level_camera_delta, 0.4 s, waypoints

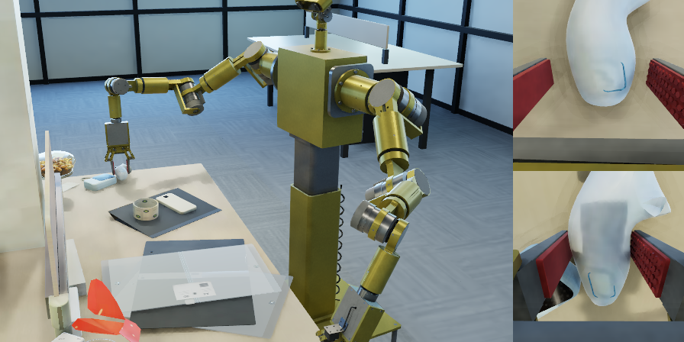R -552 842 2299, 4 99 -13, 96 0 28, 51. L 144 849 1046, -41 90 -14, -34 0 94, 78. Base. Camera 872, 0 34 94, 100 0 0

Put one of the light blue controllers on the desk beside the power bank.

R500500500501499500514 L500500500499500500461 B500500500
